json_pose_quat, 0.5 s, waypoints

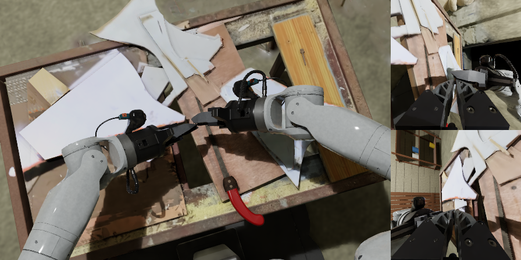R 355 -47 137, 29 80 -52, -8 -53 -85, 3. L 342 -32 140, 15 -91 -39, -6 -40 91, 2. Camera 142 17 1100, 20 -5 -98, -27 -96 0
{"right": {"position": [0.355, -0.047, 0.137], "rotation": [0.475, -0.867, 0.104, -0.109], "gripper": 0.003}, "left": {"position": [0.342, -0.032, 0.140], "rotation": [0.547, 0.833, 0.019, 0.080], "gripper": 0.002}}

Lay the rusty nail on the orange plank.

{"right": {"position": [0.354, -0.046, 0.138], "rotation": [0.474, -0.867, 0.104, -0.108], "gripper": 0.000}, "left": {"rotation": [0.547, 0.833, 0.018, 0.079], "gripper": 0.014}}
